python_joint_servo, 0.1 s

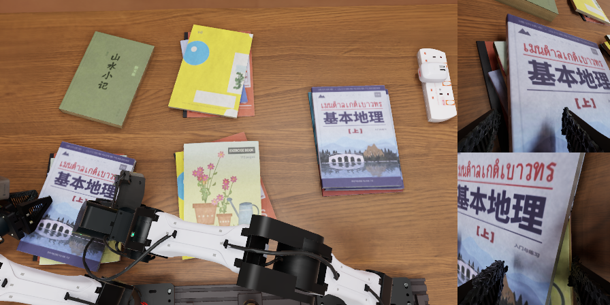R joints 75 132 98 -24 13 81, 189 287 52, 36 47 -80, -5 -85 -52, 52. L joints 68 123 70 -67 54 95, 224 452 51, 64 -57 -51, -37 -82 44, 51. Camera 32 35 897, 32 -1 -95, -3 -100 0
right.servo_j([1.306, 2.300, 1.703, -0.422, 0.220, 1.409])
right.gripper.move(0.052)
left.servo_j([1.191, 2.142, 1.213, -1.174, 0.935, 1.660])
left.gripper.move(0.051)

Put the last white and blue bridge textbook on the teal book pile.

right.servo_j([1.331, 2.342, 1.798, -0.463, 0.234, 1.420])
left.servo_j([1.207, 2.121, 1.161, -1.181, 0.912, 1.681])
left.gripper.move(0.052)
